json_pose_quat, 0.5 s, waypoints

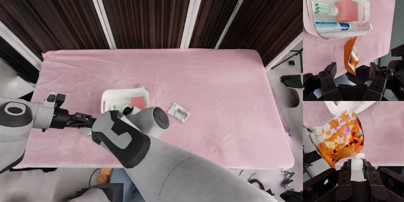R 279 157 172, -2 66 -75, -41 -69 -59, 20. L 326 215 218, 2 -75 -66, 1 -66 75, 63. Camera 146 -40 862, 40 2 -92, -1 -100 -3
{"right": {"position": [0.279, 0.157, 0.172], "rotation": [0.341, -0.917, 0.192, 0.080], "gripper": 0.020}, "left": {"position": [0.326, 0.215, 0.218], "rotation": [0.413, 0.911, 0.010, 0.006], "gripper": 0.063}}

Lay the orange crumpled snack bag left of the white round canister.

{"right": {"gripper": 0.000}, "left": {"position": [0.328, 0.179, 0.186], "rotation": [0.413, 0.911, 0.010, 0.007], "gripper": 0.059}}
